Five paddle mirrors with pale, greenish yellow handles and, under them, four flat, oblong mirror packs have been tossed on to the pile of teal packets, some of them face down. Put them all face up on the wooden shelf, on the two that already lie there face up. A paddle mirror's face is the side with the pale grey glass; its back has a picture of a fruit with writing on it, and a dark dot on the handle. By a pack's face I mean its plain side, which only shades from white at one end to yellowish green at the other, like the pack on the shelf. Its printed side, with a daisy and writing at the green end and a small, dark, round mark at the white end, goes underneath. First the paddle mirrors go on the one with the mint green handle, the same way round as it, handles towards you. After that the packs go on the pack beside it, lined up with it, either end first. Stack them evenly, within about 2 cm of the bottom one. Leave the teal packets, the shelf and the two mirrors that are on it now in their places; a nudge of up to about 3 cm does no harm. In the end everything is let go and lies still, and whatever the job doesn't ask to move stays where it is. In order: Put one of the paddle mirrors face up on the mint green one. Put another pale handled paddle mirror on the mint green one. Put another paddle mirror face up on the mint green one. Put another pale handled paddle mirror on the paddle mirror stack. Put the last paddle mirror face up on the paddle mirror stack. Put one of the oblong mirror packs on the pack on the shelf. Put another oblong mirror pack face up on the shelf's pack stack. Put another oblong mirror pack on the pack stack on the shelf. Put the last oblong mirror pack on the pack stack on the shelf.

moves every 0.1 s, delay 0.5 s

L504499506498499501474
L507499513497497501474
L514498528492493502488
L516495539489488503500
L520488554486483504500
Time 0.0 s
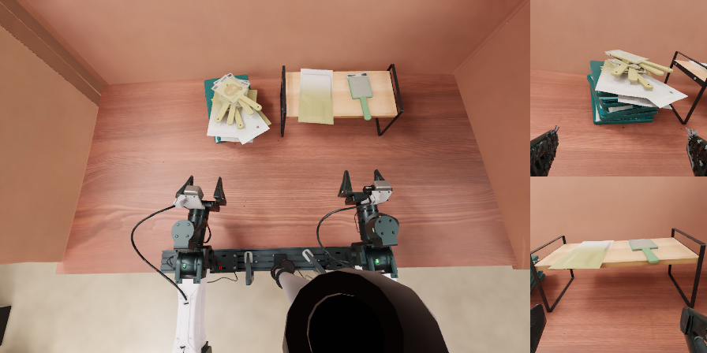C572 R572674311498499600600506502091 L453679309510505599599486491092

L521477565488479504500
L525471574488477502500
L529471578488476501500
L533468580489476498500
L536468580490477496500
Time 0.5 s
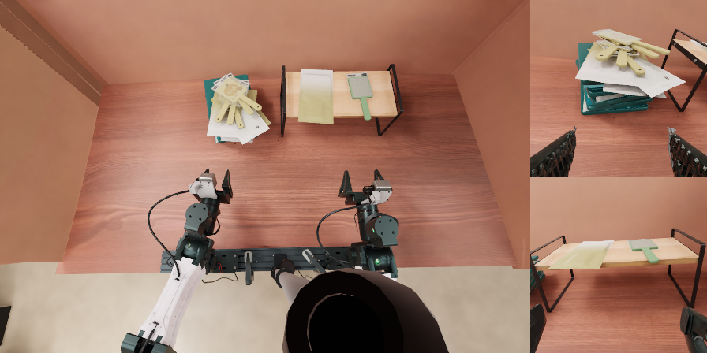C572 R572674311498499600600506502091 L463684318510521597599490492066

L536469576492479494500
L536471572494481493500
L533474562497484492500
L530477553499486492500
L521481536501490493500
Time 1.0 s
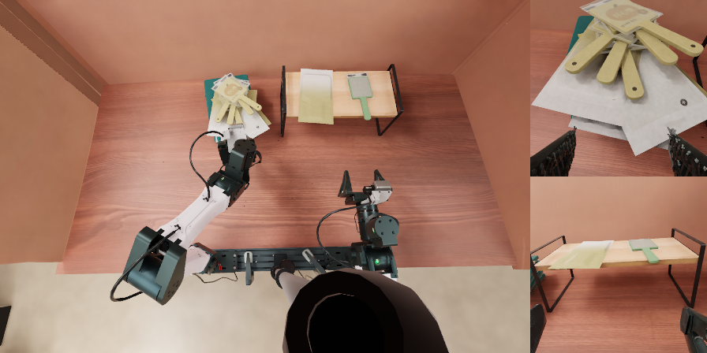C572 R572674311498499600600506502091 L477683347484552584599504516066

L515484525504493494500
L509487513504495495500
L506489508504497497500
L505491506504498498500
L504492505504499499500
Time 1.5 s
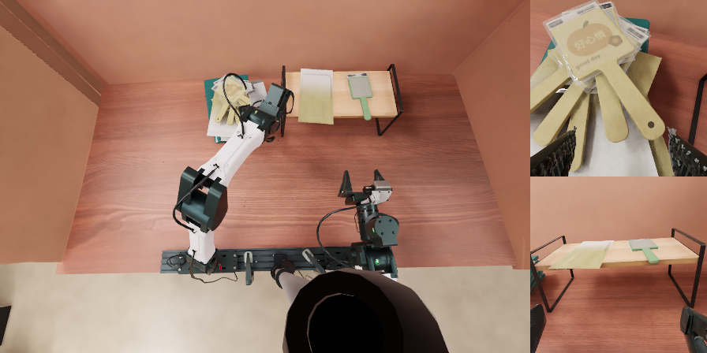C572 R572674311498499600600506502091 L489679372470567568594507534066

L504492505503499499500
L504493505503499499500
L504493505503499499500
L502496502
L501498501
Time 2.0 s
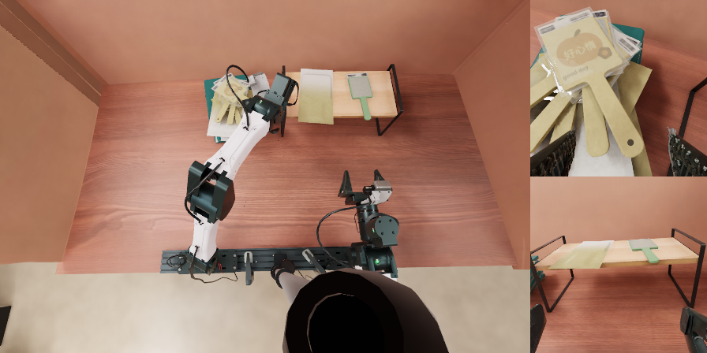C572 R572674311498499600600506502091 L491677376469567567592504538066

hold
hold
hold
hold
L498504502
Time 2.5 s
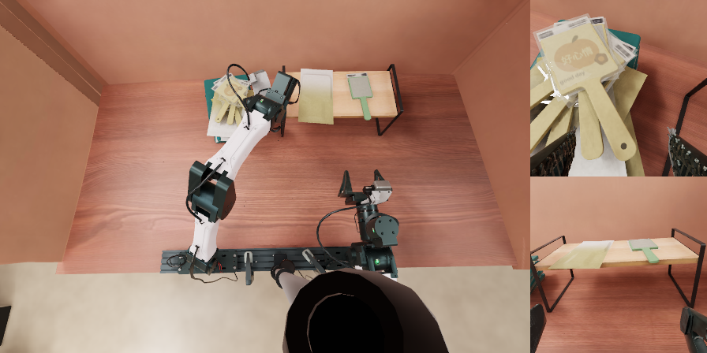C572 R572674311498499600600506502091 L492676377469566569592502539066

L495508504
L491516506
L487526506499501501500
L487533501496502503500
L485531498495501503500
L488522498496501502500
L490517497496501501500
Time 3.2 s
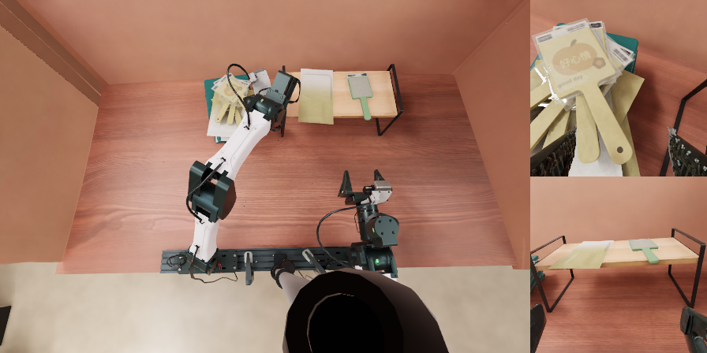C572 R572674311498499600600506502091 L492675378470564571592499539066

L490514497496501501500
L490512497496501501500
L490511498496501501500
L490510498497501501500
L491510498497501501500
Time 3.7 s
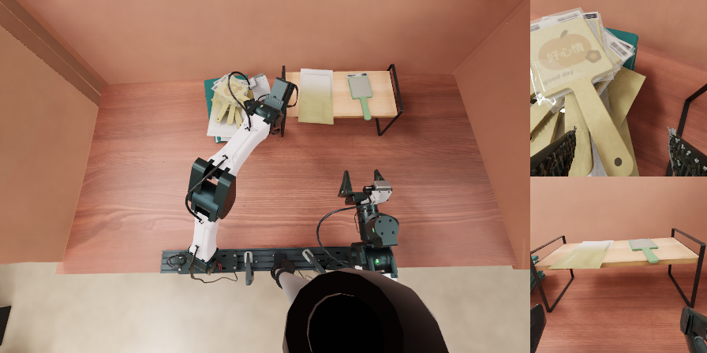C572 R572674311498499600600506502091 L492682380470563571592500539066

L490510497497500501500
L492506498
L496501499
L499498499
L500497499
L500496499
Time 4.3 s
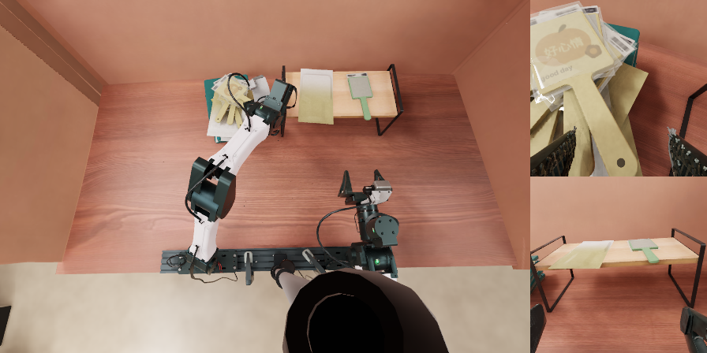C572 R572674311498499600600506502091 L491684379470564570592501538066

L500495499
L500495499
L500495499
L500495500
L500495500
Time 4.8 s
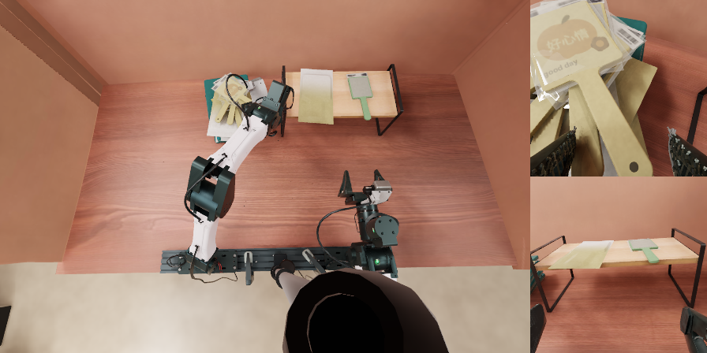C572 R572674311498499600600506502091 L489686379470566569592503538066

L500496500
L500496500
L500497500
hold
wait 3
L500499502
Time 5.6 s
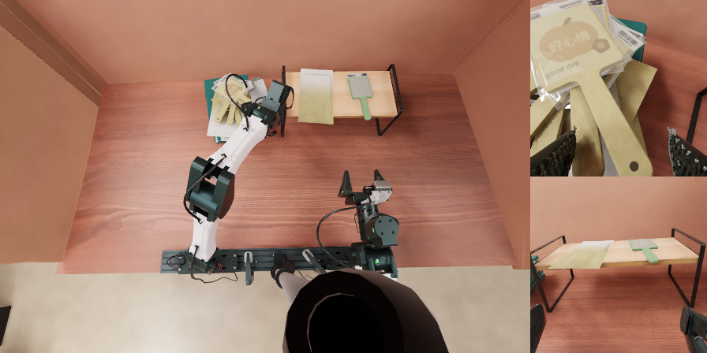C572 R572674311498499600600506502091 L489685379470566569592502538066

L499499504
L497498503500500500489
L495498503500500500489
L492498499500500500483
L491498495500501500488
L488498491500501500484
L487499489499501500489
L486501489499501501494
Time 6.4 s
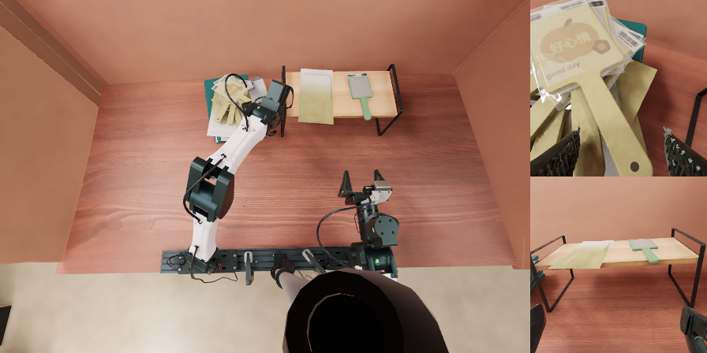C572 R572674311498499600600506502091 L489685379470566569592502538058

L486502489
L489503491
L490504492
L494505495
L496506497
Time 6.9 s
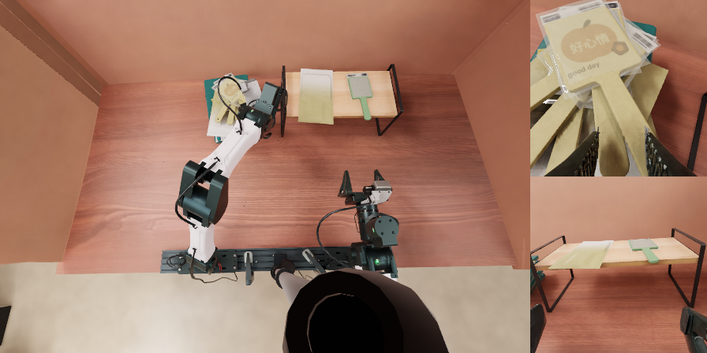C572 R572674311498499600600506502091 L485684376471565570592501538034

L498504499
L498503500
L498502500
L498502500
L499502500
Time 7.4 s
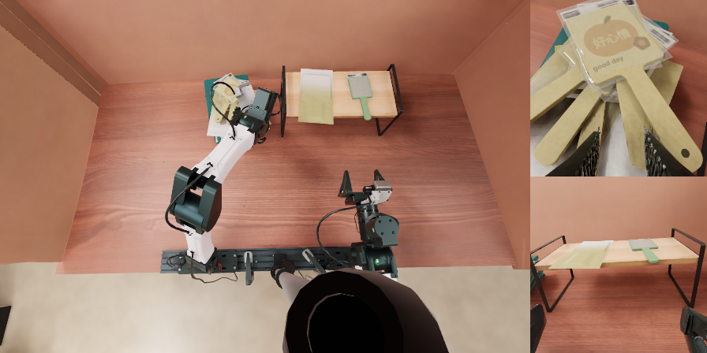C572 R572674311498499600600506502091 L481684373471565570592501538033

L499502500
hold
hold
hold
hold
hold
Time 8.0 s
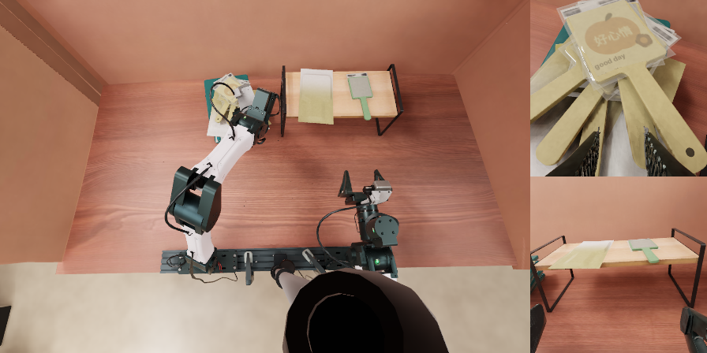C572 R572674311498499600600506502091 L480685372471565570593501538033

L500496500
L500491500
L502486503501495501510
L504480507504491501510
L510479517510482502505
L512493521511475504500
L517509520510472506500
L516512518511470507500
L511507516513475506500
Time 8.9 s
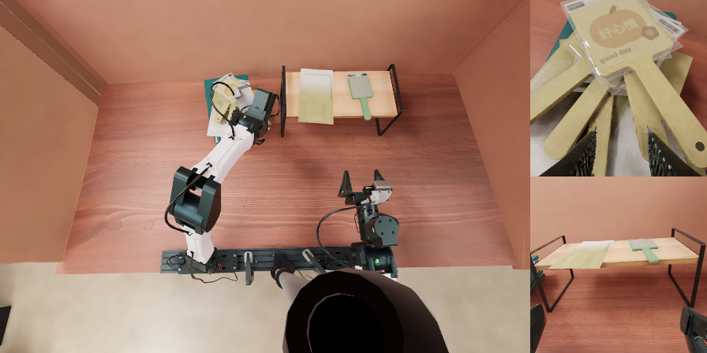C572 R572674311498499600600506502091 L479684371469567568592504539040

L509502514515481503500
L506504508512488502500
L506508505509493501500
L506514502505496502500
L507518501502498503500
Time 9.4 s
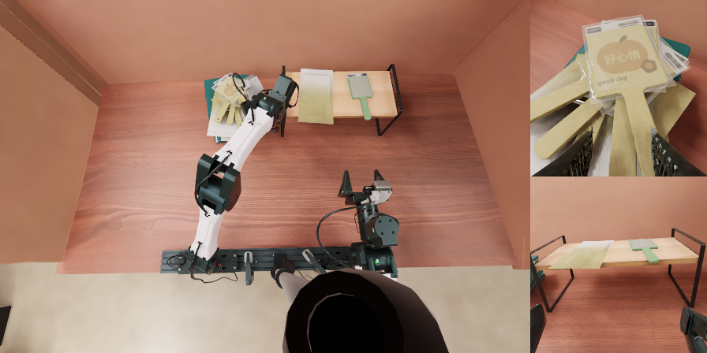C572 R572674311498499600600506502091 L483681378446559559578508562043

L507520499500499504500
L507520498499500504500
L507517498498500504500
L507514497498500504500
L508512498499500503500
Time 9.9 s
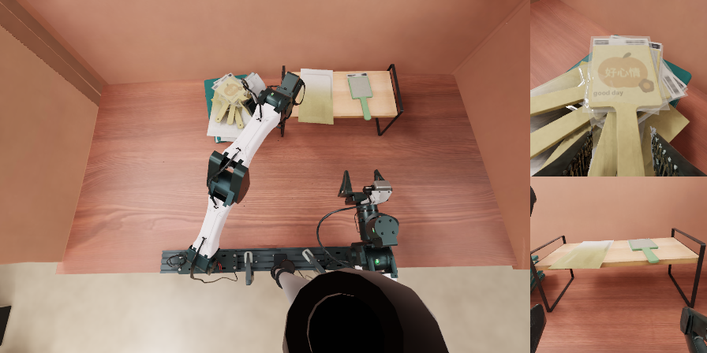C572 R572674311498499600600506502091 L483680381438553559569499573043

L508512498499500503500
L506512499499500503500
L504510499
L501504500
hold
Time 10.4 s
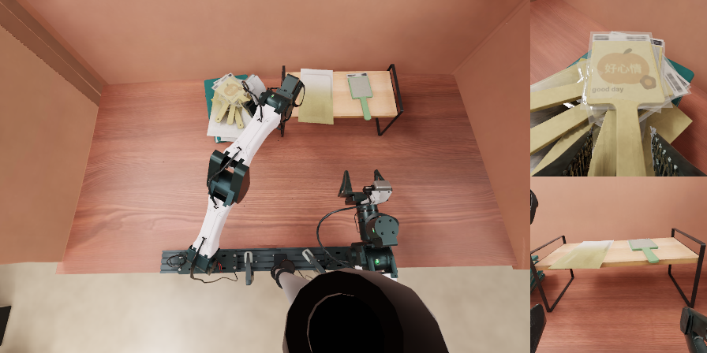C572 R572674311498499600600506502091 L483682381438552559568499573043

L500498501
L500498501
L501498501
L501498501
L501498501
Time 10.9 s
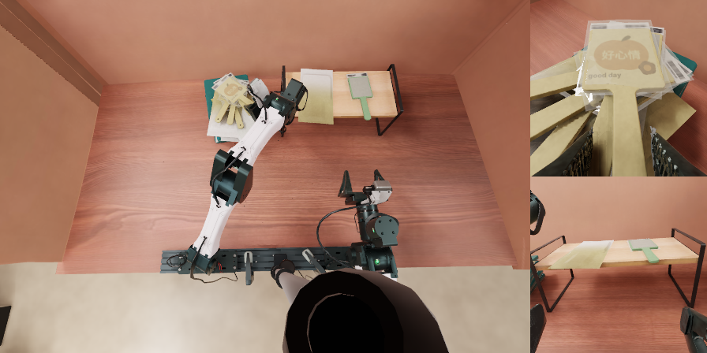C572 R572674311498499600600506502091 L484686380436551558568503573043

hold
hold
hold
hold
hold
L500502500
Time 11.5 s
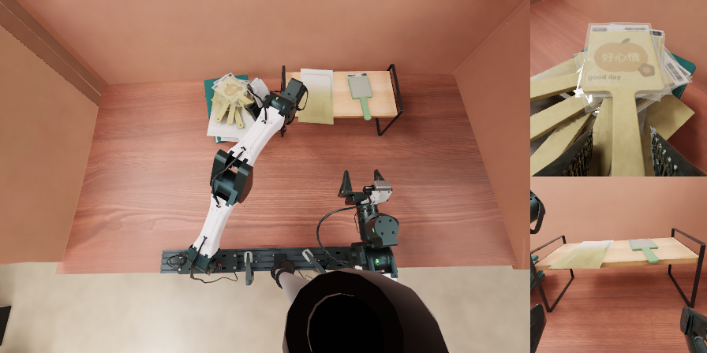C572 R572674311498499600600506502091 L484685380436551558568502573043

L501503501
L501504501
L501504501
L501502501
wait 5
L500501501500500500460
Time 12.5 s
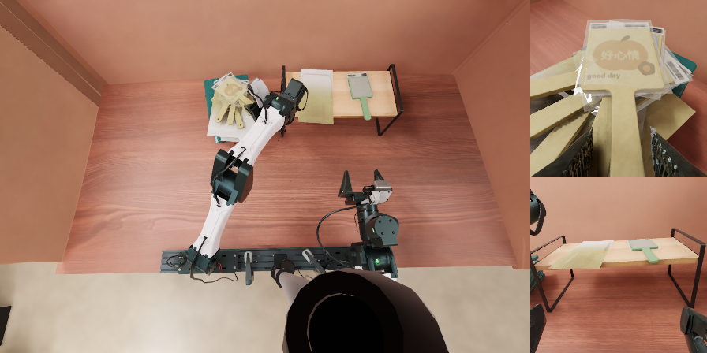C572 R572674311498499600600506502091 L485686380436551558568502573043

L500501501500500500460
L500501500500500499478
L500500500500500499478
L500494500500500500478
L500487499
L498474493
L496462487
L496454479
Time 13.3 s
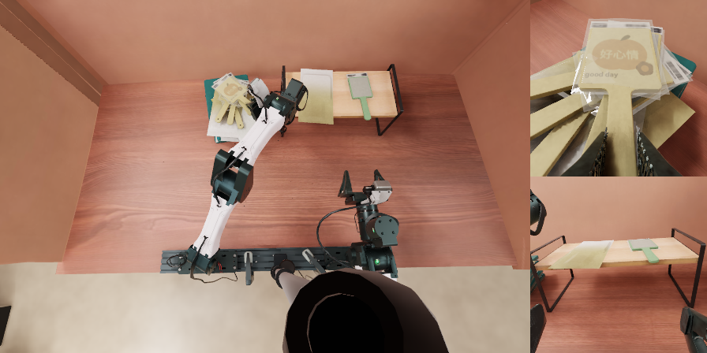C572 R572674311498499600600506502091 L485686381436551558568502573023

L496444474504500497490
R494498504500498504500 L499440469513502493490
R488497508500495509500 L501441466520504489490
R473495517497490519500 L502452460526509485490
R462492523495486529500 L504466457528513482490
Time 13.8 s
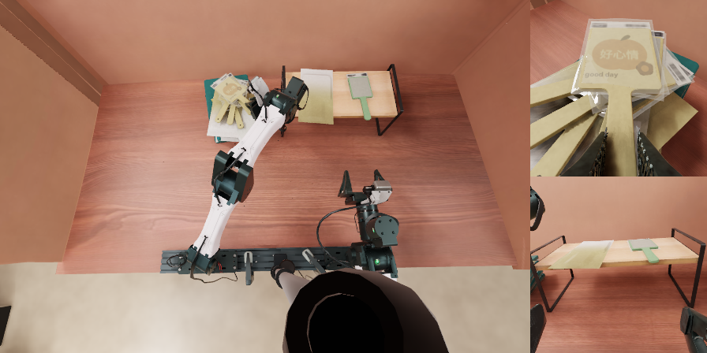C572 R572674311498499600600506502091 L484683379435552556568507573023

R450489531491481539500 L504479450527518478490
R444478536490480547500 L507486448526523473490
R435472541486477553500 L510490448523529465490
R428472543481474556500 L515492450521535460490
R425470542477473557500 L520495453515539454490
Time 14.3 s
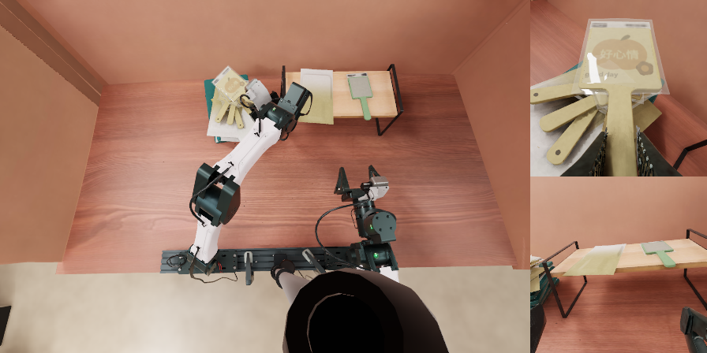C572 R565673315489499599598515511091 L488669370448545573571476566023

R424468540474472556500 L524497456509541451490
R428468536474473551500 L524498461503540453490
R433470532473474547500 L522496464499538456490
R444474524476477538500 L518497471497531467490
R453476518479481531500 L514497476496524476490
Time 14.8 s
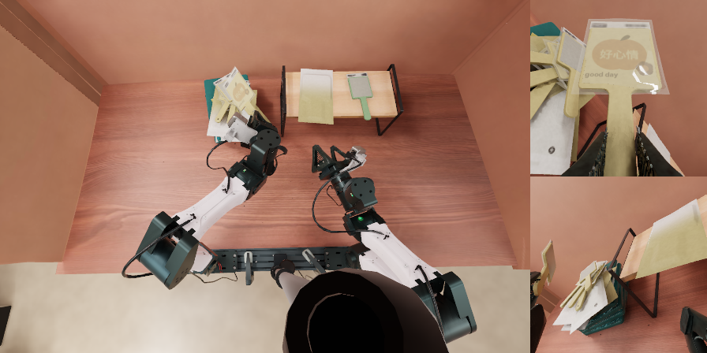C572 R542669332462505592570567525091 L492661352491520598557421521023

R469481509485486521500 L509497483497516486490
R480487503491491513500 L503496487499510492490
R489491500495494507500 L499495490501506495490
R492491500498496505500 L496495491502504497490
R493491501500497503500 L495496492501502498490
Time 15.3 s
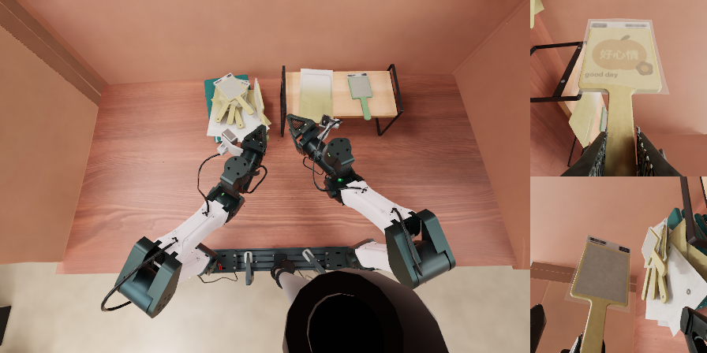C572 R518662348435504576516598509091 L499660341537505593511401501023

R494491502500498503500 L494496493
R494491502501498502500 L495496495
R495492501 L497499497
R497496500 L499502498
R499498500
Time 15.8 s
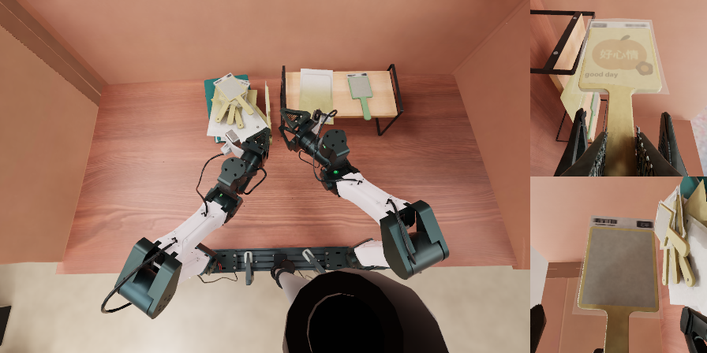C572 R513661349429504570503600498091 L502660338547504588502400504023

hold
hold
hold
hold
hold
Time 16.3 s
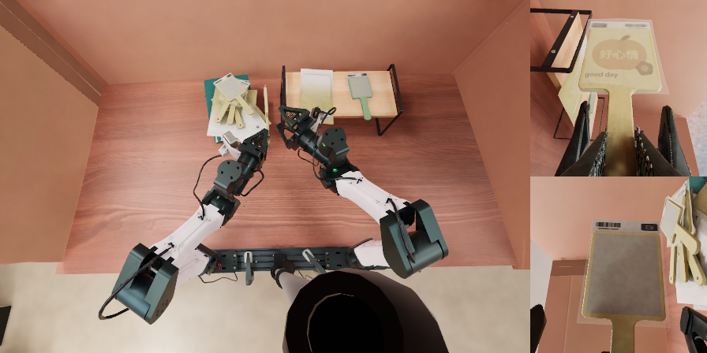C572 R511658350427502569501600499091 L501659337548502588501400502023

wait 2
R496501508499500500500
R491503516498500501500
R484505524497500501500
R479507527496500501500
R481504519497500501500
R486502510
R493500504
R497500503
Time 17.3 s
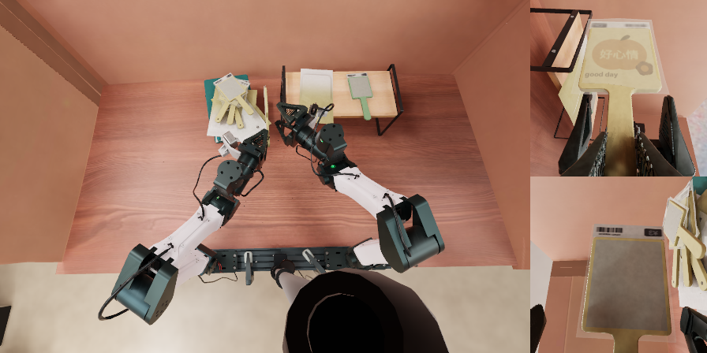C572 R509658353427502568501600498091 L501659337548503588501400503023

R500501503
R501502503
R501502503
R501502502
R501503502
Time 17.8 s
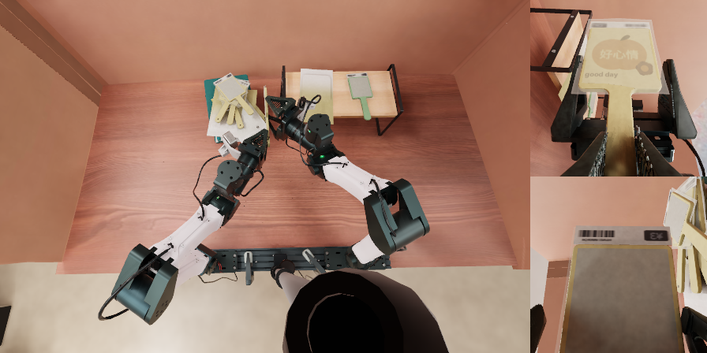C572 R502659358425503566500600496091 L501659337548503588501400503023

R501502502
R502502502
R501501501
R501500500500501500460
R500500500500500500460
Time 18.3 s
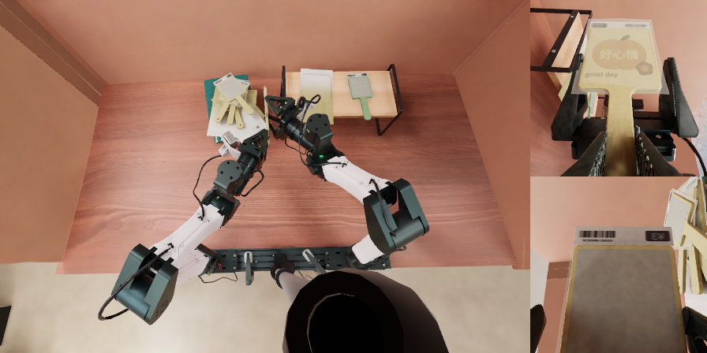C572 R502659358426503567500600496091 L501659337548503588501400503023

R500498500501500501460
R501498500501500501460
R501499500501500500460
hold
hold
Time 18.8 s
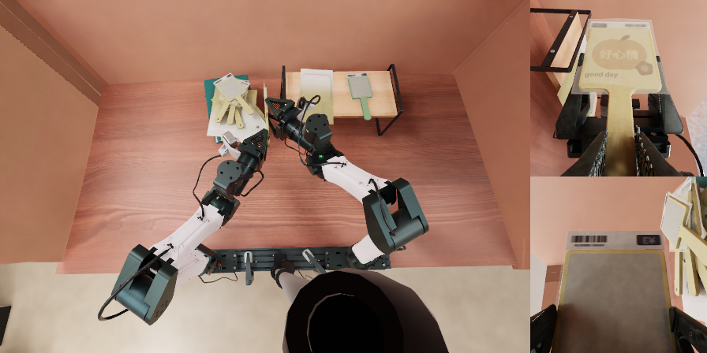C572 R502660359427504568500600494074 L501659337548502588500400502023

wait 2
L492501497500500500518
L485501493500500500518
R507500502501502496490 L472501487500500502515
R513503504502503492490 L466498484501501502500
R529503510506506483490 L464497486504500511500
R546498517510509475490 L466500490506500521500
R563492523515511465490 L462503493508499534500
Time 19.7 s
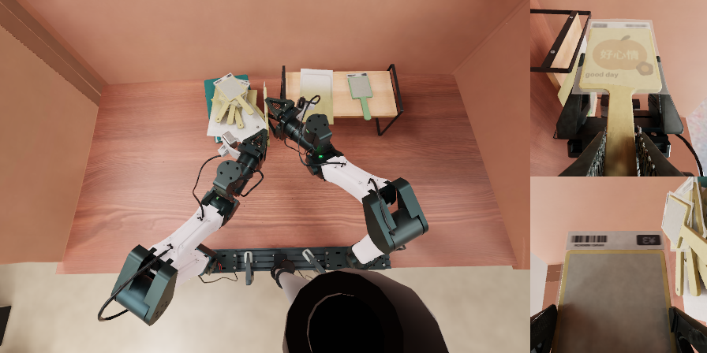C572 R502660359426503568500600495074 L499659336547503588501400502032

R571480526519510459490 L456504495510498544500
R579476530520506452490 L449502496511500554500
R584477532519504447490 L444498497511502560500
R587481533515499444490 L442489499511507564500
R587485533511496442490 L443481501512511566500
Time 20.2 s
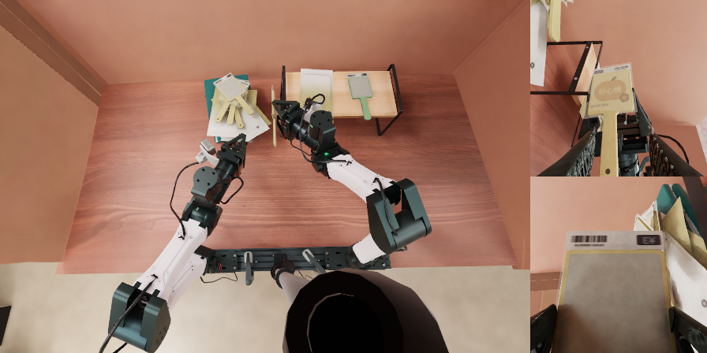C572 R511668363433520572519598491074 L483660332541509591513401504040

R585492534505492444490 L448480502509515563500
R583503533499490446490 L452485502506517561500
R575505530496489452490 L460487503503517552500
R568503528494487458490 L467488504503516545500
R553499521495488467490 L481485505504514532500
